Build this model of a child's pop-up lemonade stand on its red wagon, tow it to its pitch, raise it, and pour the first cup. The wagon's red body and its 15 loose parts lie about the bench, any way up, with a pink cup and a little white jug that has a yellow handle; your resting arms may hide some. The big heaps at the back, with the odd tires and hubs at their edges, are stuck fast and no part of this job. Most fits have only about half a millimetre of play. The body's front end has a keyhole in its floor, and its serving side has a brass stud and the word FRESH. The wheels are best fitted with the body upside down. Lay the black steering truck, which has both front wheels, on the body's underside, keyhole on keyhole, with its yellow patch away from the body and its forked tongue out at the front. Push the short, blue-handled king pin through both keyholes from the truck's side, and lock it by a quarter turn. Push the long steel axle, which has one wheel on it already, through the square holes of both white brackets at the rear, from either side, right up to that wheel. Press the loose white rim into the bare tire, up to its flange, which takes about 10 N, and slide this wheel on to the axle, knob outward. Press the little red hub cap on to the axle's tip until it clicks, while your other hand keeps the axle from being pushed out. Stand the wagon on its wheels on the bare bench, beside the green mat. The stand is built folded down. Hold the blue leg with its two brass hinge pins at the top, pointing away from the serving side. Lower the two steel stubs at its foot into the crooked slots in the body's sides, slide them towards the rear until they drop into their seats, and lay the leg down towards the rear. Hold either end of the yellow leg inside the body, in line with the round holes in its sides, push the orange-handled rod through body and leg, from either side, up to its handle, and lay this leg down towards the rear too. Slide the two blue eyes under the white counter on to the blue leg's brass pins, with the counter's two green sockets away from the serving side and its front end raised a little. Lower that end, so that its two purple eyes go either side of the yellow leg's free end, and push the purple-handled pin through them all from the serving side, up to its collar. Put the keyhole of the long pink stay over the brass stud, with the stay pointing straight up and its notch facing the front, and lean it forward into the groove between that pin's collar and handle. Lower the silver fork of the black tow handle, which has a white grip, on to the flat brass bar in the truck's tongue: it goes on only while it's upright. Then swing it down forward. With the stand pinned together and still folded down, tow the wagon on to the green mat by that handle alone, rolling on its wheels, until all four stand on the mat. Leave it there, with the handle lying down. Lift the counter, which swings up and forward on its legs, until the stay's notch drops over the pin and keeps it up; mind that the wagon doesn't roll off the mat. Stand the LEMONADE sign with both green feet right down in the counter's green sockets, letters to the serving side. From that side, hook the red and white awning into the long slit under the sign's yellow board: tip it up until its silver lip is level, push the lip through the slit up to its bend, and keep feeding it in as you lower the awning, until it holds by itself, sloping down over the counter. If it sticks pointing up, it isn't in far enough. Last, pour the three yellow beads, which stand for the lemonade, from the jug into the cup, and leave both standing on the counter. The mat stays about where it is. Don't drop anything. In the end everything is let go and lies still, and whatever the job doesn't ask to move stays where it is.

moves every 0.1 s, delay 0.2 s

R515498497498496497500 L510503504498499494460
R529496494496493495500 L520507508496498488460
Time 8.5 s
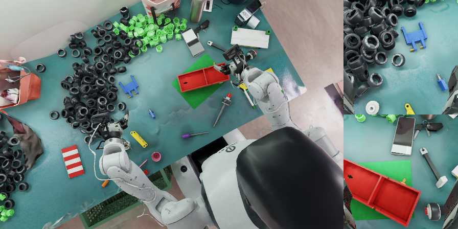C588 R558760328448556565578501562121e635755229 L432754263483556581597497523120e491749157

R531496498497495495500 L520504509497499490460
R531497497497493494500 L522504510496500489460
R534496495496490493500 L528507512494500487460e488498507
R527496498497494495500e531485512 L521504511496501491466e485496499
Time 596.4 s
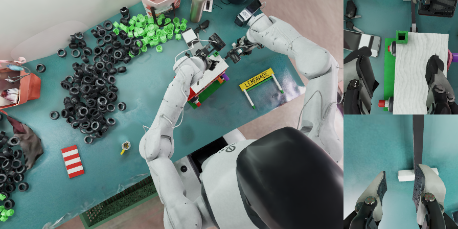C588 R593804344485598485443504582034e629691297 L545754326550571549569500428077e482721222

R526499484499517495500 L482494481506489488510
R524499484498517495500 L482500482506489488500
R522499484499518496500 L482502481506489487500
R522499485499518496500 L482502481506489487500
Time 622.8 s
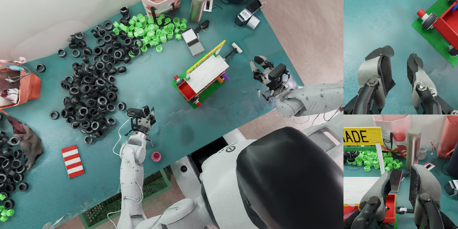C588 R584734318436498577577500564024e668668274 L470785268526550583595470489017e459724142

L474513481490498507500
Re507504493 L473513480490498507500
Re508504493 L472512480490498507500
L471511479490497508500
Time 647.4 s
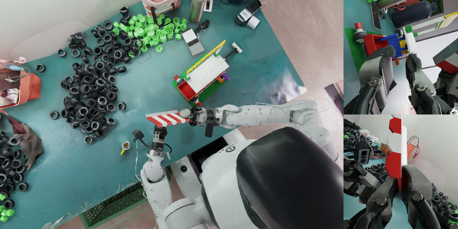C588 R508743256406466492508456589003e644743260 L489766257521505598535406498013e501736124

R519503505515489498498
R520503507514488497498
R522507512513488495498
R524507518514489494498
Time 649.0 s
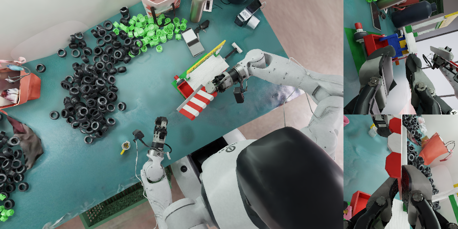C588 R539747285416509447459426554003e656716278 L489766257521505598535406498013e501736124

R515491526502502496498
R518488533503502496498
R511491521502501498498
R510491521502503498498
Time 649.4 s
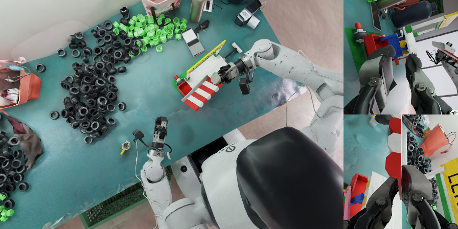C588 R544744295415514449456427552003e658712279 L489766257521505598535406498013e501736124

R515488525501503497498
R517485530502504497498
R511489521502503498498
R509491516501502499498
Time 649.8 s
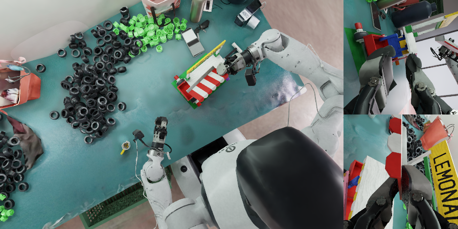C588 R549740304414518452455428553003e659709279 L489766257521505598535406498013e501736124

R509492515500502499498
R509492516501502499498
R508493513501502499498
R506493510
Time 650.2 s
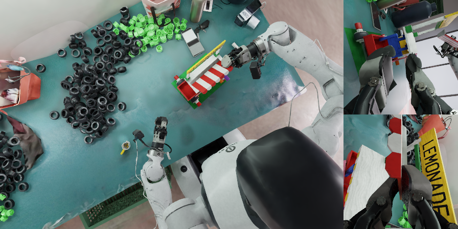C588 R553738310413520455455428553003e660707280 L489766257521505598535406498013e501736124

R505494508
R504496507500501499498
R504496507
R504496507
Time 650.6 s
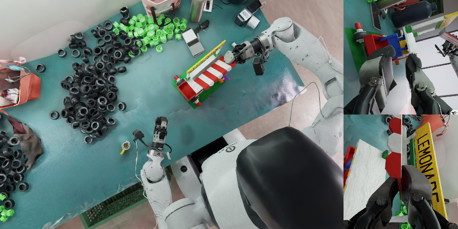C588 R555736313413521456455428554003e660706280 L489766257521505598535406498013e501736124

R504496507501501499498
R502496505
R501497503
R501499502
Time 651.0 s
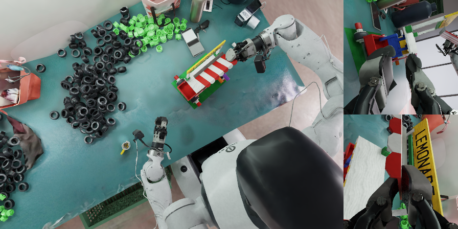C588 R556735315413523457455429553003e660706280 L489766257521505598535406498013e501736124

hold
hold
hold
hold
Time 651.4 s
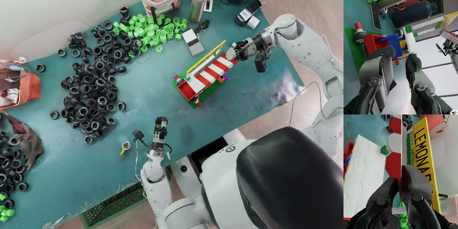C588 R556734315413523457455428553003e660706280 L489766257521505598535406498013e501736125

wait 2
L507495508503502507540
L513490516505505514540
L514487518506506516540
L511488515507506516540
L509490512507506515540
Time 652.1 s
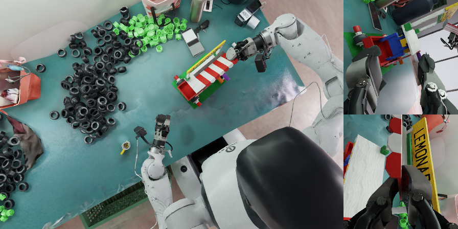C588 R556734315413523457455428553003e660706280 L493764261526505597550414491056e500738127

L507493510507506515529
L506495509507506515514
L505496509508506515505
L505495509508505516500
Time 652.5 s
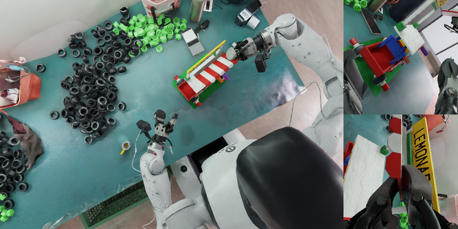C588 R556734315413523457455428553003e660705280 L496760266534501594567429477099e497741132

L505495509508505515500
L506494509509505514500
L506495509509505515500
L506495509509505514500e484501510
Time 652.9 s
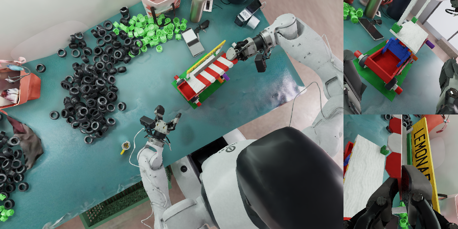C588 R556734315413523457455428553003e660705280 L499758268541499591578448465100e495742136

L505495509509505514500e479499510
L507497508509505515500
L507495509510505514500
L506494509511505513500e480498512
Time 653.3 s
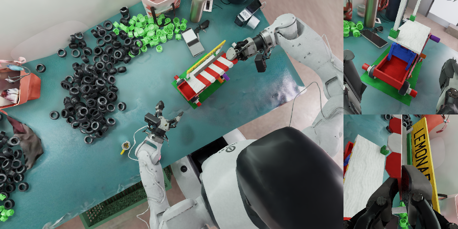C588 R556734315413523457455428553003e660705280 L502756272549497587584475452100e489743141

L506494509511504514500e474495511
L507497508510505515500
L507496508511505513500
L506495509511504513500
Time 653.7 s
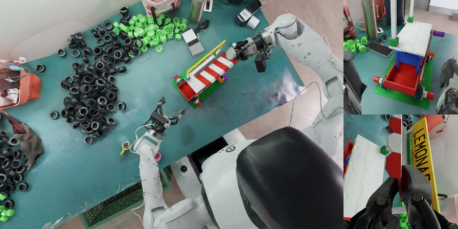C588 R556734315413523457455428553003e660705280 L505754275556494583583501444100e483743145

L506495509511504513500e481496514
L506494508512504513500e480495515
L506497508512505514500
L507496509513504512500
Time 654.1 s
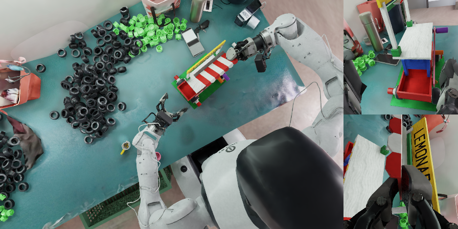C588 R556734315413523457455428553003e660705280 L507751278562492578577527442100e477742151

L506495509513504512500
L507495508513504512500
L506495509514504512500
L506496509513503511500
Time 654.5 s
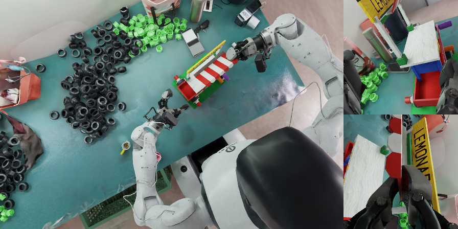C588 R556734315413523457455428553003e660705280 L510749281568489572566551445100e473742157

L506495509513503511500
L507494508514504511500
L506494509515504511500
L507495509515503510500
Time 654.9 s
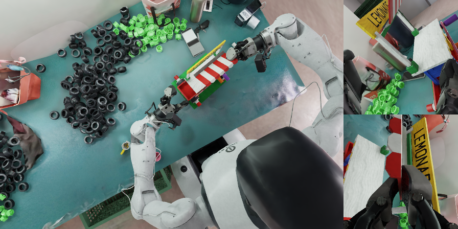C588 R556734315413523457455428553003e660705280 L513747284574487566553572455100e471741164

L507495509515503510500
L509494510515503510500
L509493512514503509500
L506495508508502505500
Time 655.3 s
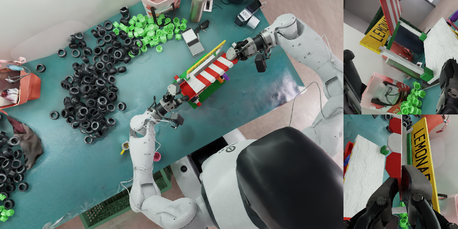C588 R556734315413523457455428553003e660705280 L515746287578485560541586469100e470741170

L505496507505501503500
L506497507506501503500
L506496507505501503500
L504497506504501503500
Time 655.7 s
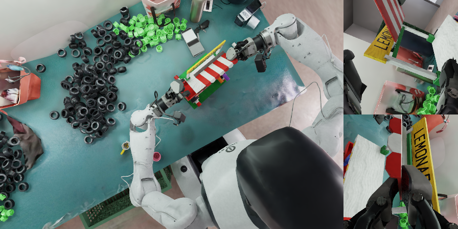C588 R556734315413523457455428553003e660705280 L518743290581483556533593481100e470741176

L504496505504501502500
L505496505504501502500
L505497505504501503500
L503498503503501501500
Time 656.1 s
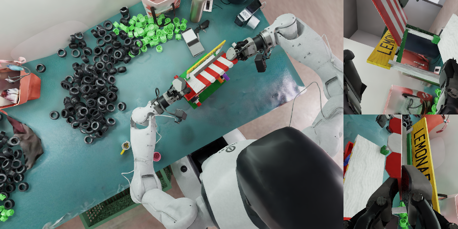C588 R556734315413523457455428553003e660705280 L520742292582483555529595486100e471741180

L502499501
hold
hold
hold
